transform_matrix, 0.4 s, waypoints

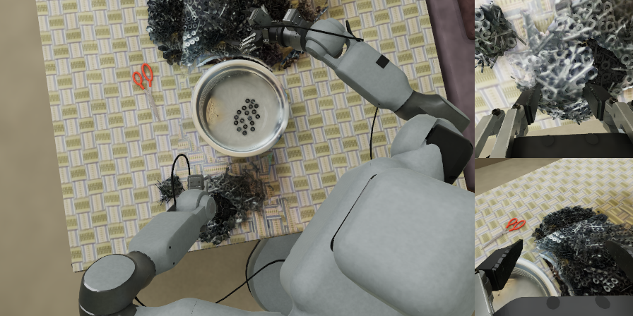R 538 -362 256, 82 13 -56, 15 -99 -1, 100. L 322 119 70, 1 1 -100, -82 -58 -1, 53. Camera 216 101 1482, 8 -13 -99, -82 -58 1
right matrix: 0.551 0.150 0.821 0.538 0.076 -0.989 0.130 -0.362 0.831 -0.009 -0.556 0.256; gripper: 0.100
left matrix: 0.575 -0.818 0.009 0.322 -0.818 -0.575 0.013 0.119 -0.005 -0.015 -1.000 0.070; gripper: 0.053

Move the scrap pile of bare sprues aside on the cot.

right matrix: 0.550 0.150 0.821 0.538 0.076 -0.989 0.129 -0.362 0.831 -0.009 -0.556 0.257
left matrix: 0.873 -0.488 0.013 0.394 -0.488 -0.873 0.023 0.191 0.000 -0.027 -1.000 0.066; gripper: 0.042
